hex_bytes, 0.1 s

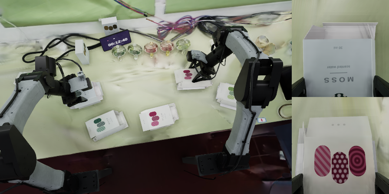R 218 762 367, -58 78 -25, -6 26 96, 77. L -275 740 268, 38 90 20, 33 7 -94, 73. Camera 809, 0 95 32, 100 0 0

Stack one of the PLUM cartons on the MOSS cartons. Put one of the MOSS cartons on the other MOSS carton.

8008008008008008003CC84A88381E7B77EF7BF441
